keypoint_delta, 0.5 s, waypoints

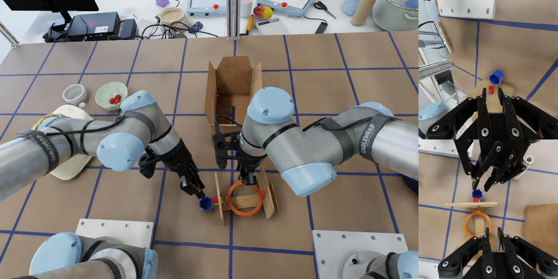R 41 648 254, -14 99 -2, -10 0 99, 25. L -81 666 209, 39 82 -43, -10 50 86, 32. Camera 775, -7 87 49, 100 8 0

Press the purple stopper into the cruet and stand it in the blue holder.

R501453506499501505499501496 L466477509501498496500503503
